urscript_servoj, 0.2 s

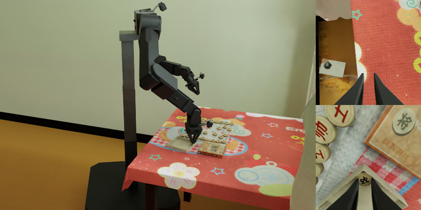R joints 8 57 35 -83 -58 -8 49, 319 -443 25, 0 -1 -100, 10 -99 1, 19. L joints 7 -27 -44 99 25 10 -51, 472 104 111, 47 -31 -83, -54 -84 0, 16. Torso joints 0. Base. Camera -52 -1969 797, 11 93 -34, 99 -12 0
servoj([0.1344, 0.9897, 0.6123, -1.4541, -1.0182, -0.1433, 0.8637]) # right
rq_move(208) # right
servoj([0.1302, -0.4676, -0.7607, 1.7216, 0.4442, 0.1706, -0.8950]) # left
rq_move(215) # left
set_torso([0.000])
set_base([0.000, 0.000, 0.0000])

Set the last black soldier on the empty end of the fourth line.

servoj([0.1547, 0.9948, 0.6122, -1.4617, -1.0237, -0.1487, 0.8523]) # right
rq_move(207) # right
set_base([0.000, 0.000, 0.0003])
